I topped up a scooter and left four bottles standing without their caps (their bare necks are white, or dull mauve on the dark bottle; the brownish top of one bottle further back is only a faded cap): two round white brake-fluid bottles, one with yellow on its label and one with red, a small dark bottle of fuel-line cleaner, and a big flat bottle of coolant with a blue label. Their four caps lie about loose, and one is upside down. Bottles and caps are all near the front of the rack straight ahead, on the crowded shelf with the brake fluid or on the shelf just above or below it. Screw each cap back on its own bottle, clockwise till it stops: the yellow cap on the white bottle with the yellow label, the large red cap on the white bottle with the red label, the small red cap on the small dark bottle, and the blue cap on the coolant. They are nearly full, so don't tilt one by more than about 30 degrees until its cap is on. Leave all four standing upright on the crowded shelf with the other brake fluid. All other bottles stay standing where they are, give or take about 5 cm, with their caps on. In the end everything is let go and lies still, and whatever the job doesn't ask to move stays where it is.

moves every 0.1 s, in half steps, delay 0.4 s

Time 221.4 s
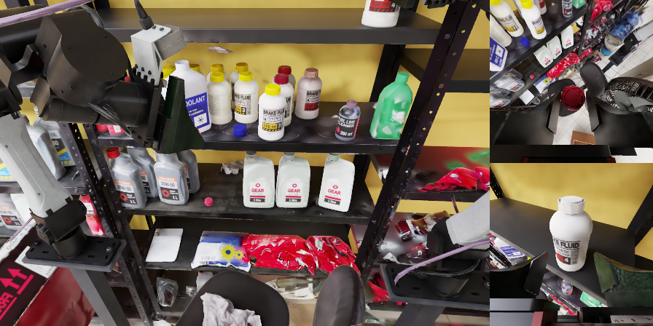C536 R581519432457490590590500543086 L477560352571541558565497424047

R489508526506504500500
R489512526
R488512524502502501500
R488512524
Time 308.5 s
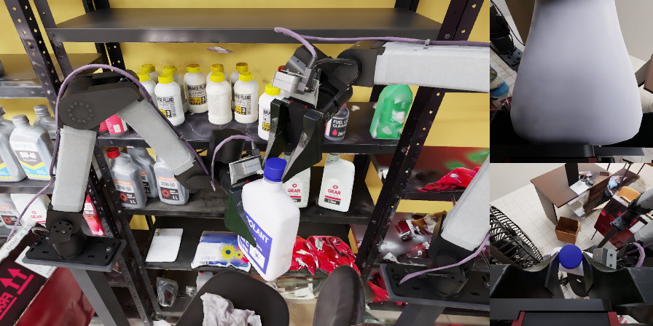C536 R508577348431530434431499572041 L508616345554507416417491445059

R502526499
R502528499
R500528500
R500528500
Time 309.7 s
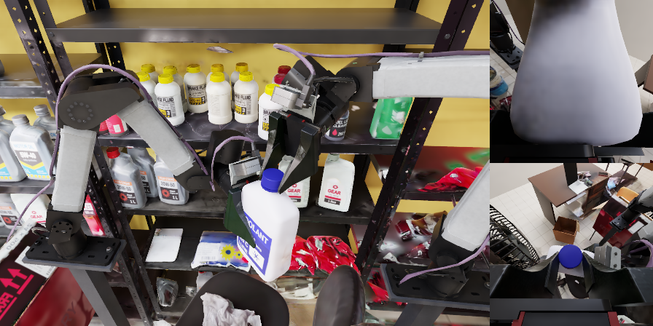C536 R507583348430529434431497572041 L508617345554508416417491445059

R502524501502502493500 L502492501
R502524501502502491500 L503492503
R502522501502502491500 L503490503
R502522501500502492500 L505490503
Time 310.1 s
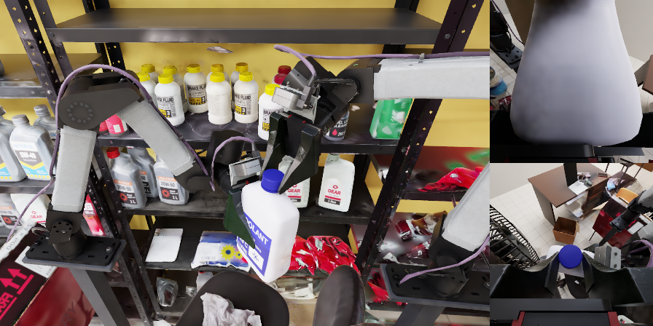C536 R508583347430528434431496572041 L508617345554508416417490445059

R502522501500502492500 L504490501
R502520501500502492500 L504490501
R502520501502502491500 L504490501
R502520501502502491500 L504490501
R502520501502502491500 L502492501
R502520501502502491500 L504492501
R501520502502502491500 L504492501
R501520502502502491500 L502492501
R501520502502502491500 L502492501
R496520507502508493500 L507490502502496493490
R491520511502514493500 L512488505502490493490
R489524513500520494500 L512486507504484491490
R486528516502524493500 L515486510504476491490
R486534518502528491500 L516484514506470490490
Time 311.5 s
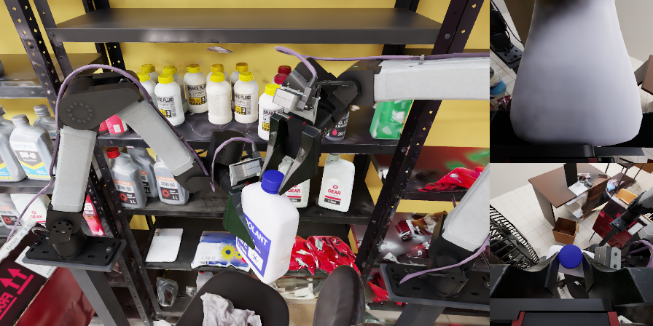C536 R507583347430527434431496572041 L508617344554508416417489446059

R485534521502530491500 L519478515507468488490
R486532523500534492500 L522468519506462486490
R486536525499538490500 L525464524506458484490
R489538528496546485500 L531460531507448479490
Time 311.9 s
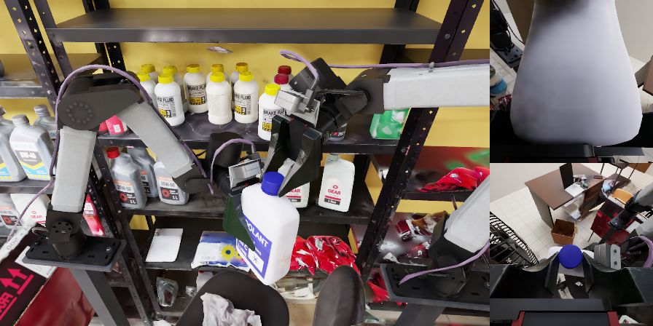C536 R507584347426526438435496576041 L508618344556508418418489443059

R491538534493554483500 L536452533508444477490
R491534536491560484500 L538444537507438473490
R493530535491562484500 L538436539506434471490
R494530539492564486500 L537428542506432469490
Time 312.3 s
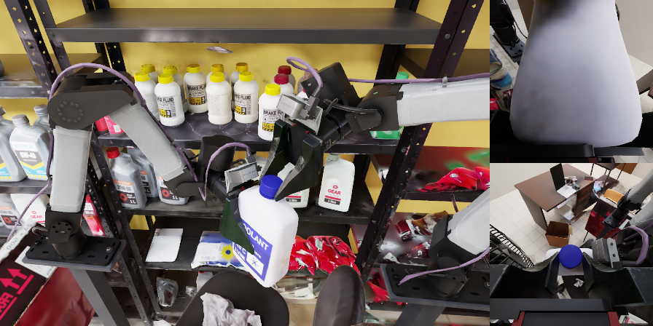C536 R506586346420524445443494582041 L507619343564510424424489435059

R499532542491564484500 L535422544505430465490
R502534543491566484500 L534418547503430466490
R503536549491570484500 L533416551502428464490
R507536554491574482500 L533412557500424463490
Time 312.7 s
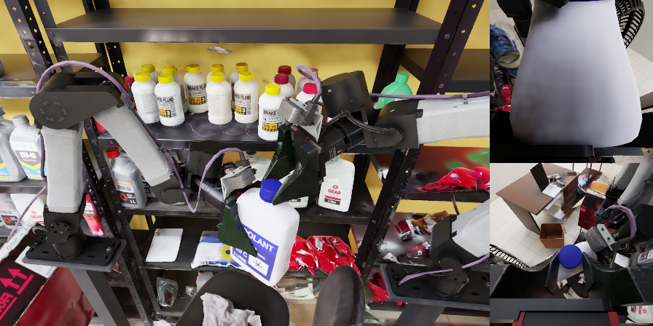C536 R506587346411525462461498592041 L508620344578514438439491421059

R511540559489576482500 L531412560499422461490
R515544560488576480500 L528412561498422463490
R517546562488578480500 L526414563498420463490
R521538559488576480500 L522420564498420465490
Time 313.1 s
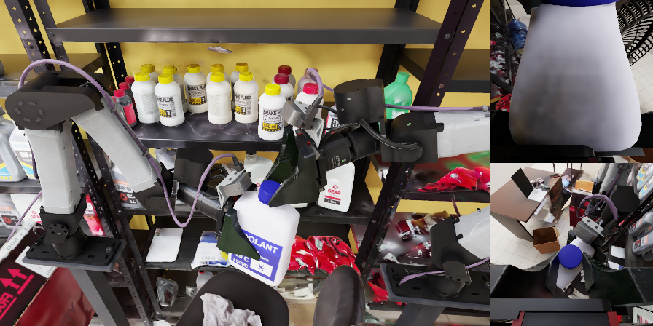C536 R505587345406524477476499597041 L508620343587517453453493412059

R525530558490574478500 L520426563500422469490
R528516554490570480500 L512446559502426477490
R525500553491568484500 L506462557504430484490
R526500549492554486500 L506462557506440484490
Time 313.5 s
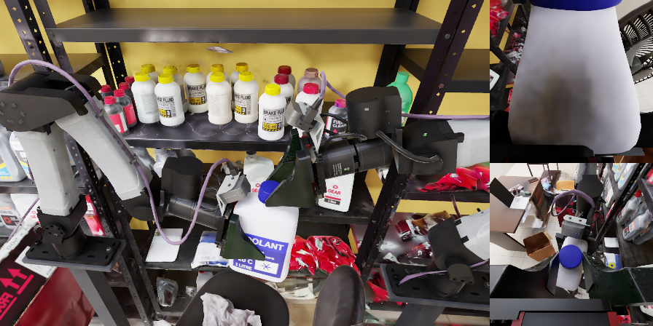C536 R505586346403524499500502600041 L508620343595518474475495403059

R525500553493558490500 L505464561506436486490
R525494551494562493500 L506462559506434486490
R518488541495562495500 L508458543506434484490
R518488541495564497500 L509460539506434484490
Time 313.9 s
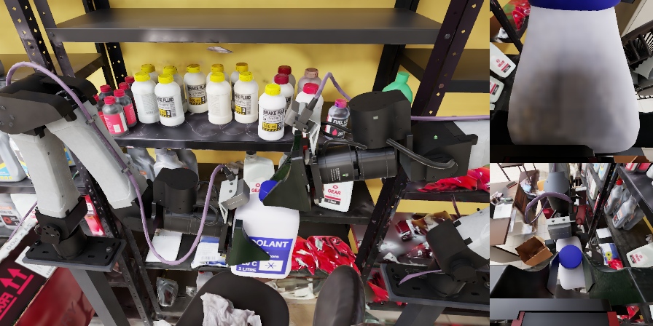C536 R505586346407529522524504597041 L509620344598518498498498400059

R516490541495546497500 L512464542506448486490
R516494541497532497500 L514472544507462488490
R514498534498516494500 L515480537507476490490
R512500528498510494500 L513484532507480490490
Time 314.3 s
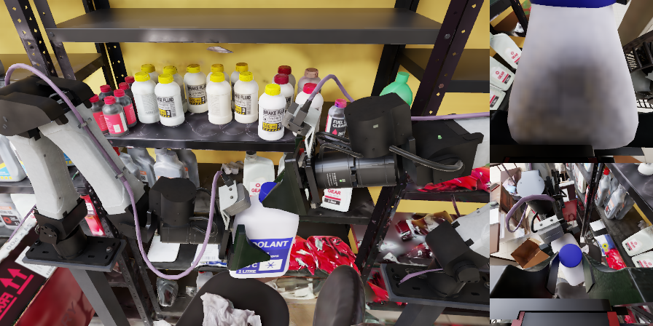C536 R506586346412533535539505592041 L508620344597519513513500401059

R512494528498512494500 L511486532508480492490
R514488529498512494500 L509492531509480493490
R517484531498514492500 L507494533509478495490
R515484531500514494500 L507496533509478495490
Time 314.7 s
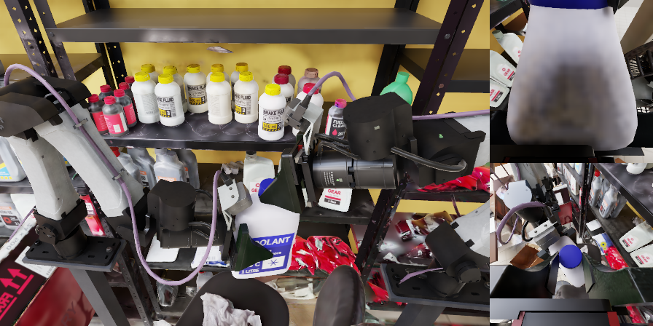C536 R505585346415531542546507589041 L509618345596518520520500402059

R514488529500512494500 L507496533510478497490
R513490530501512496500 L505498534510478497490
R513490530501512496500 L505498534510478497490
R513490530501512496500 L505498534510478497490
R513490530501512496500 L505498534510478497490
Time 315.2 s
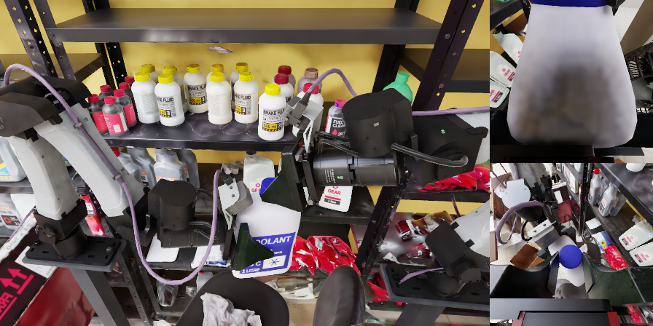C536 R506584347415533542546507588041 L509617345596518520520500402059

R512492528501512496500 L505498532510480497490
R508494523501510498500 L502502529510480497490
R505496517502510499500 L500504523508484498490
R501494512501508502500 L498502515505490496490
R498488507502506506500 L499494504501494496490
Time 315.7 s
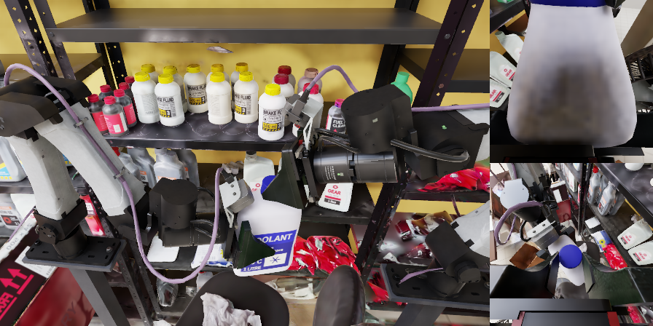C536 R506584348416535542547506588041 L510617346596517522522500402059

R497482505502502508500 L501490498498498492490
R494482502502502508500 L503490495496500493490
R494482502502500508500 L502490493493502491490
R494482500502500508500 L502490493493502491490
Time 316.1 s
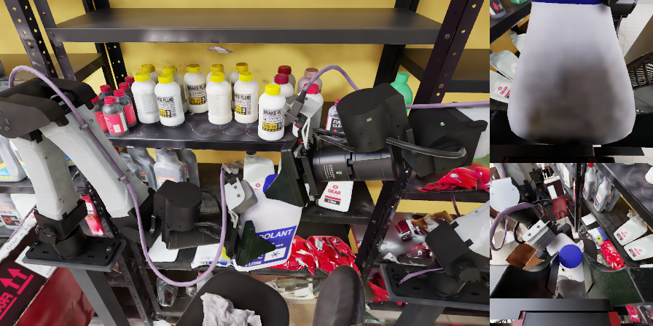C536 R508585350419538545550504586040 L510618350594518530529506405059

R494484500502500508500 L502490493493502491490
R494484500500500508500 L502490493494502493490
R494484500500500508500 L502490493494502493490
R494484500500500506500 L502490493496502493490
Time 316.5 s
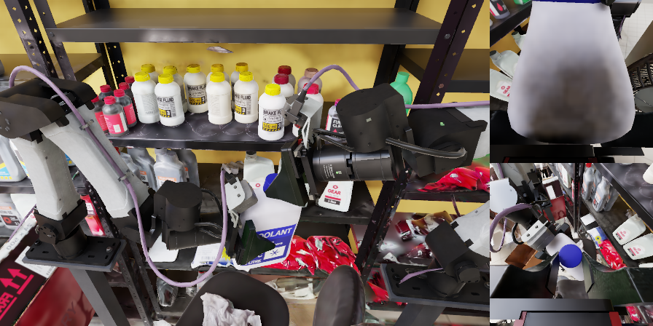C536 R508585350420538546551504586040 L509618350593518531530507405059

R495492505501512510500 L502478499494490487490
R495500512499524513500 L502466508493478481490
R502506516498536509500 L499476513496466487490
R510516522497548503500 L496488524498456494490
R517518522498552499500 L496494528501450498490
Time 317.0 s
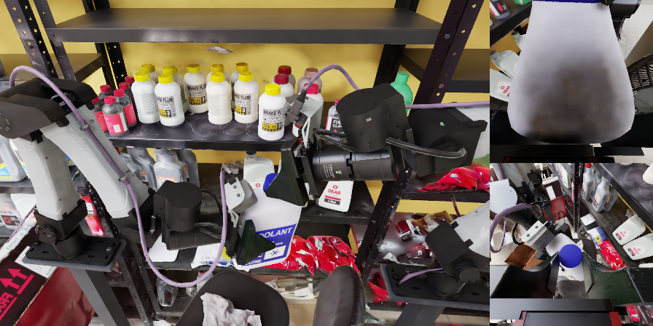C536 R508585350420537546551504586040 L509618350593517532531506405059

R519518522497552497500 L492494529504450501490
R523522514496548493490 L489498528507452504490
R524530510495544489490 L485506527511452509490
R522536504494538487490 L484512525512456513490
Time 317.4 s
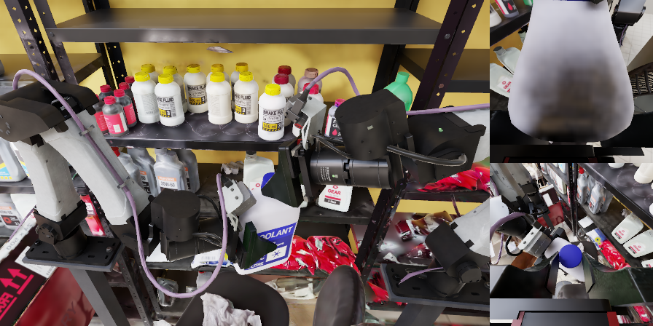C536 R507584350424533556561507579042 L509617349590514541541503409059

R521536500494532487490 L483516528513458517490
R515534500495522489490 L484514532516468518490
R509530502495512491490 L486510533516476518490
R506530500496508493516 L484510533518480518490
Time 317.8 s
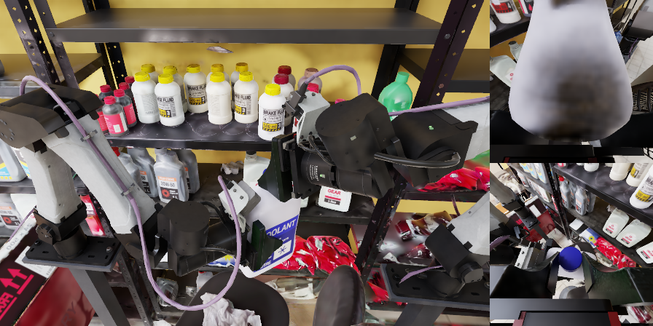C536 R506581352437532571576509564041 L511614348583511555556498417059

R506530498495504491516 L484508533515482517490
R505530495495500489512 L484510532515484517490
R500532485492494488500 L486514531513486517490
R499534482492490486500 L484516532513486517490
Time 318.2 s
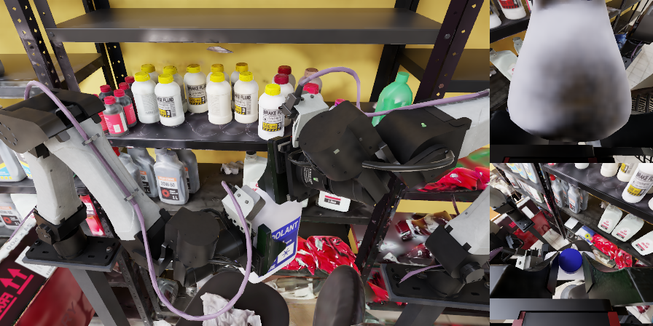C536 R507582352443533576582509557042 L512615347578511561562497421059

R499536482492490486500 L484516532513486515490
R503526482493488481500 L487518529510490514490
R505512482495488481500 L491520519507492510490
R503498482495484483500 L496514514504500507490
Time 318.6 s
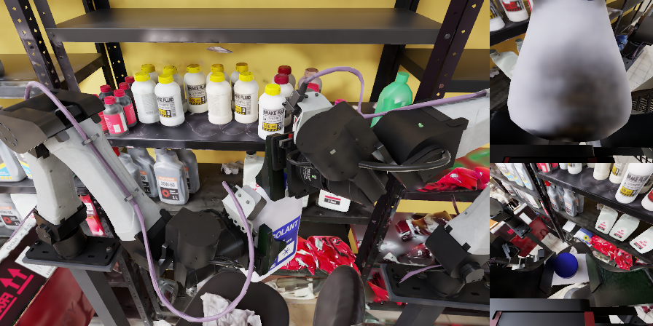C536 R508581354447530579585510552055 L512614347577511562563499422059

R501490483497482488500 L498512509503504503490
R500490484497480490500 L500510506501508502490
R500490485497480490500 L501510502500510500490
R500484485496480493500 L502512499498512499490
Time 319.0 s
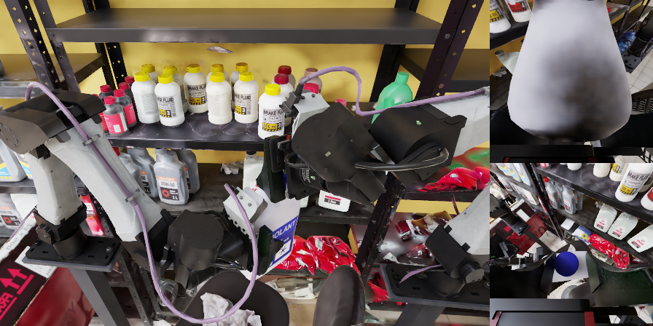C536 R508581353448533579584508553055 L510615348575511565565504424059

R501480487497478497508 L500514500498516499490
R503478489498476499508 L498518501498518501490
R501476489496476501506 L494522502498520501490
R499484488497480503500 L494518502498518501490
